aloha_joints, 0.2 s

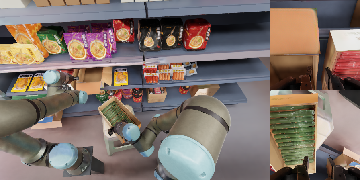R joints 138 -85 155 -196 -94 14, 184 74 72, 43 39 -82, -58 81 8, 39. L joints 80 -87 135 -176 -82 -5, 547 376 159, 61 3 -79, 2 100 5, 29. Camera -142 -49 945, 57 -3 -82, -8 -100 -1
[1.388, -1.513, 2.355, -3.069, -1.437, -0.091, 0.33, 2.407, -1.483, 2.704, -3.414, -1.636, 0.236, 0.45]

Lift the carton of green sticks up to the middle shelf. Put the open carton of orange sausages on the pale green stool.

[1.390, -1.511, 2.351, -3.070, -1.438, -0.090, 0.31, 2.405, -1.477, 2.704, -3.420, -1.636, 0.235, 0.45]
